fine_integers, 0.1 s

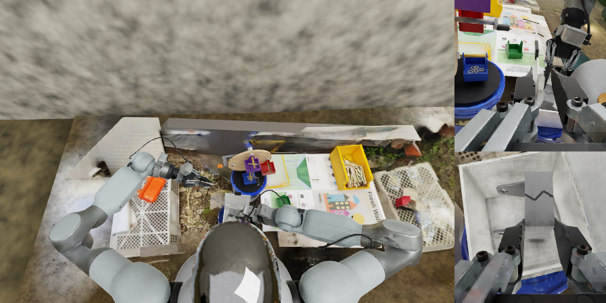R 306 -35 83, 22 61 -77, 94 -34 0, 26. L 406 92 248, -20 -92 -33, -97 13 22, 16. Camera 59 8 1267, 44 1 -90, -1 -100 -2
30621,-3548,8263,-21519,-15132,-7858,2565,40599,9205,24781,14170,-13915,7460,1641

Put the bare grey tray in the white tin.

30544,-3524,7956,-21526,-15136,-7880,1452,40596,9203,24779,14177,-13915,7459,1704
